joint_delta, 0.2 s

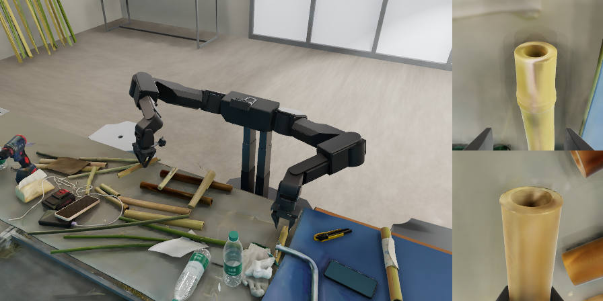R joints -118 46 116 -103 46 69 -53, 569 -286 87, 15 -5 -99, 34 94 0, 21. L joints 108 -61 -113 96 -76 -37 70, 583 388 53, 18 1 -98, -9 100 0, 43. Torso joints 160. Base. Camera 1523 688 1059, -71 -41 -56, -50 87 0

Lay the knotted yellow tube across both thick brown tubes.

R496497500500501500499482 L500500500500500500500499 B500500500
